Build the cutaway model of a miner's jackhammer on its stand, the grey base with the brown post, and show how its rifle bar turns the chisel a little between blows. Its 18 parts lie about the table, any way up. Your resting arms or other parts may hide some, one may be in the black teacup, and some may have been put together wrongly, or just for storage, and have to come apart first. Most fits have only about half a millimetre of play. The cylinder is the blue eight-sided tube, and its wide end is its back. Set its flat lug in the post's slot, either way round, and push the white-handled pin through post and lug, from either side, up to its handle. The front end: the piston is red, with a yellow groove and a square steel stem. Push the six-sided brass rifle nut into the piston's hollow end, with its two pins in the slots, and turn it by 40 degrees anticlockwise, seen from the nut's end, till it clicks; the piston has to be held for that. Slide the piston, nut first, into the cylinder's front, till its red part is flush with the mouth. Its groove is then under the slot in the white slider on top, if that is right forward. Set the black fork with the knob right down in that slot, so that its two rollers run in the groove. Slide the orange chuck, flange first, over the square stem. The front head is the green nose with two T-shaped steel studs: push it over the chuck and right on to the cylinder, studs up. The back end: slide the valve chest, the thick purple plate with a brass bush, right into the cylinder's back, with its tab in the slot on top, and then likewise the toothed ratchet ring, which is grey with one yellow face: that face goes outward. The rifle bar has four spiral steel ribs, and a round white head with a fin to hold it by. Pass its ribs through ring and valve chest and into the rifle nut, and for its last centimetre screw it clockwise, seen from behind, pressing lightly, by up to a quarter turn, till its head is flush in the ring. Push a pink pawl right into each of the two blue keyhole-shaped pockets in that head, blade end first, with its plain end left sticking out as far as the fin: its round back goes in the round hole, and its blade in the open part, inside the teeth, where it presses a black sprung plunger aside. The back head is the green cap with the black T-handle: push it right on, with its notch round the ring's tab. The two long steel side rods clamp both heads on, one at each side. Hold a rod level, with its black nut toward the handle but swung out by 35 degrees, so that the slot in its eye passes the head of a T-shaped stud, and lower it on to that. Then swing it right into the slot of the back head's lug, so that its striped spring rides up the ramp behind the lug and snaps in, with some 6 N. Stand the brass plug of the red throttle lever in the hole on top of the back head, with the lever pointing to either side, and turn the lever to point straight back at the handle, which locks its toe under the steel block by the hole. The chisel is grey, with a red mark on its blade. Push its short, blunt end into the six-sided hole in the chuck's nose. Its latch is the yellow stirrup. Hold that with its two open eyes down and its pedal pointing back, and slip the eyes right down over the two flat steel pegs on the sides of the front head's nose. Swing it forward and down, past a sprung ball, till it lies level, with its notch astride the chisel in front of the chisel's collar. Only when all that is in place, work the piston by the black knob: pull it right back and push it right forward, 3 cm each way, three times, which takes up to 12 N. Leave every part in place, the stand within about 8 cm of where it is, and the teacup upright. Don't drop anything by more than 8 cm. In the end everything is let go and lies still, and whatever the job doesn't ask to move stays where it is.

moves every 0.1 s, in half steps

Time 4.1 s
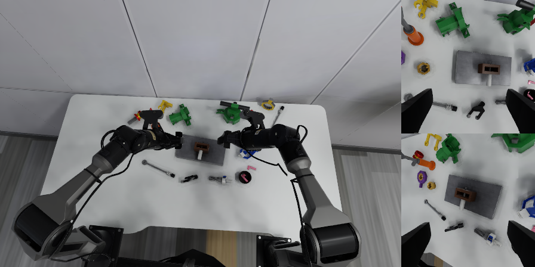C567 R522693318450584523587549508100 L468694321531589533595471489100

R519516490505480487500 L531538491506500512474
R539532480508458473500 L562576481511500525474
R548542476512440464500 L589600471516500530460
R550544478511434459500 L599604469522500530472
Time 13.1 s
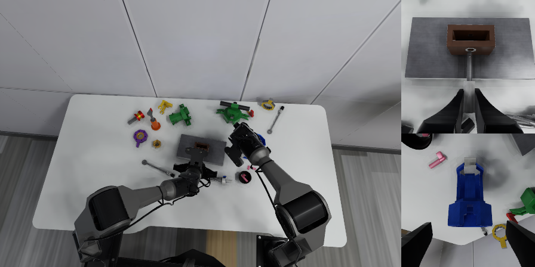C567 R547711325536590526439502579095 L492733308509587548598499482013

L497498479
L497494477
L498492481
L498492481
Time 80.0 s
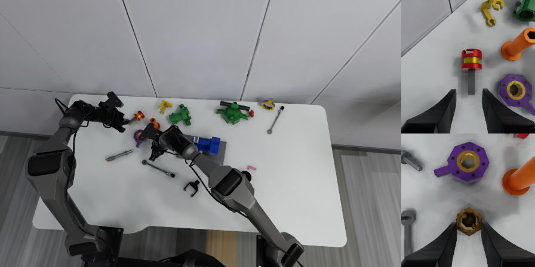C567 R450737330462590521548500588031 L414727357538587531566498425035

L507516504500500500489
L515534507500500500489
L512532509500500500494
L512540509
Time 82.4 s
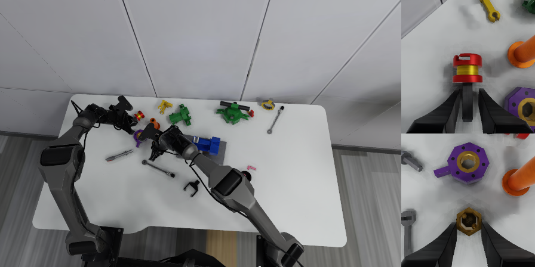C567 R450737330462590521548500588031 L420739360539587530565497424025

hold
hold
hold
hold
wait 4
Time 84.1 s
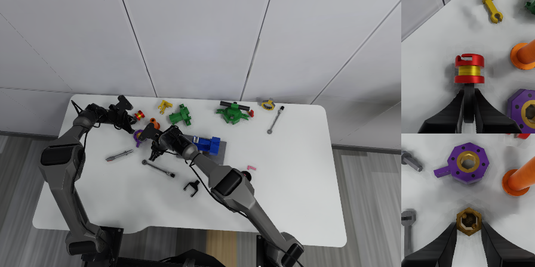C567 R450737330461590521548500588031 L420739361539587531565498424012

hold
hold
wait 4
R514452493493508505490 L502468490502498502490
R528404486488516510490 L504436482
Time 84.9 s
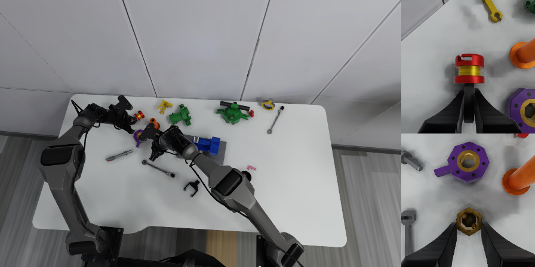C567 R451737329462591519549502587031 L420738360538587530565498424012

R556374472475532519490 L515416442507494514490
R573346469471546530490 L528402410514490522490
R583340467469554536490 L547406392527488527490
R588348464469556538490 L555414393537488529490
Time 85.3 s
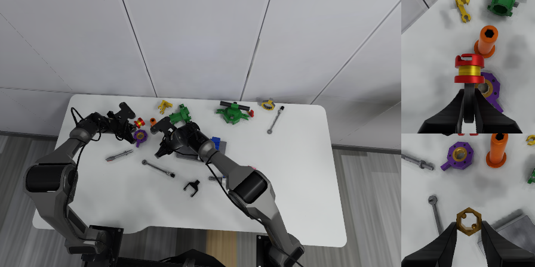C567 R463719323456589513567523571031 L426725343527590535567508426012

R586358462471556537490 L568416407549492519490
R587362460471556537490 L580412418557496509490
R586362456471556539490 L591406430563504494490
R586366454469556538490 L600402436564508482490
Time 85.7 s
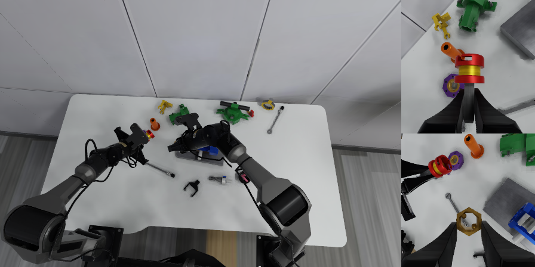C567 R478700317446583513580546540031 L440714326524580556564530430012

R586368447467556538490 L599406442559512474490
R556404459478536526490 L570426464543510473490
R557406457478536526490 L572426461538514466490
R567402447475540529490 L593422449536526457490
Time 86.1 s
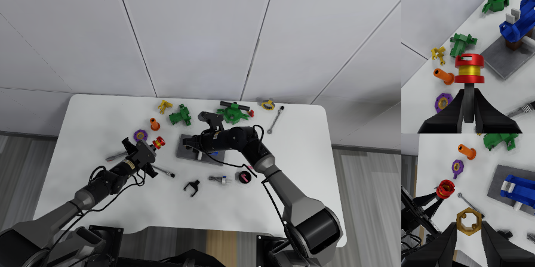C567 R489686311438577516579561511031 L453705316537563568563536431012

R580386434467546536490 L622412431538536449490
R554410451479532528490 L635410430531542443490
R525442469490516516490 L639408431523542442490
R506470483498504508490 L624408452517534451490
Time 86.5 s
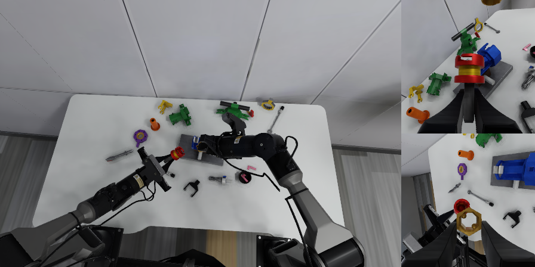C567 R497675306433571520571570489031 L473696305565543563556530423012

R501480486 L607414473512526464490
R499478485 L567436493507512477490
R499478487 L536450502508506483490
R499476487 L518466504507502487490
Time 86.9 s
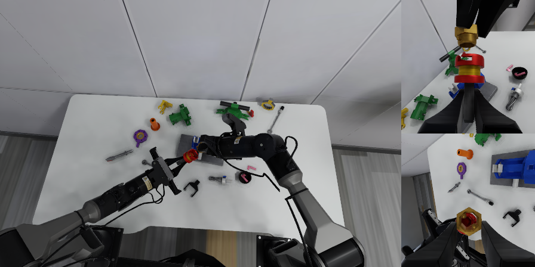C567 R497675305433572519571570489031 L483690302573536558552527419012

R499476487 L509474504505500489490
R499476487 L509474504507500489490
R499476487 L509472504507500489490
R499476487 L509472504507500489490
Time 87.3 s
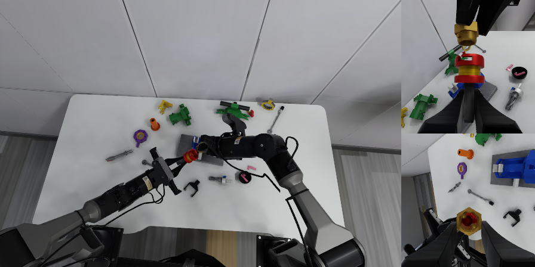C567 R498674305432571519571570489031 L483690302573536558552527419012

R500480490 L509472504507500489490
R499488494 L509472504507500489490
R500494498 L509472504507502489490
L509472504507502489490
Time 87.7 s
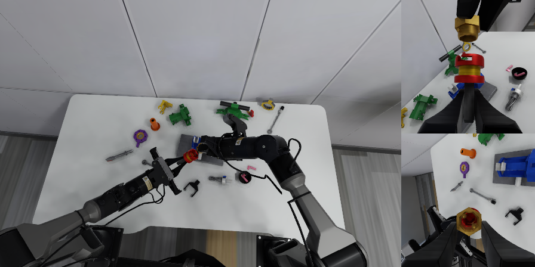C567 R497673304432570520570571489031 L483690302573536558552526419012

L507474504506500491490
L507476504506500491490
L507476504506500493490
L507476504506500493490
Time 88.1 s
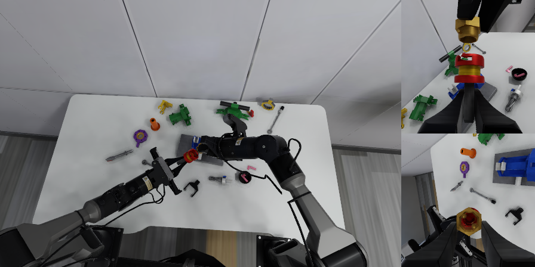C567 R497673304432570519570571489031 L483689302573535558552526419012

L507476504506500493490
L505478503506500493490
L505478503506500493490
L505478503506500493490
L505478503506500493490
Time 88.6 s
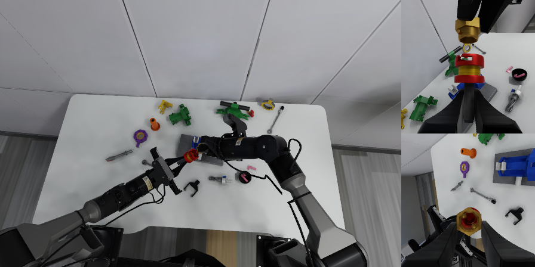C567 R497673304431570519570571489031 L483689302573535559552526419012

L505478503506500493490
L505478503506502493490
L505478503506502493490
L505478503504500493490
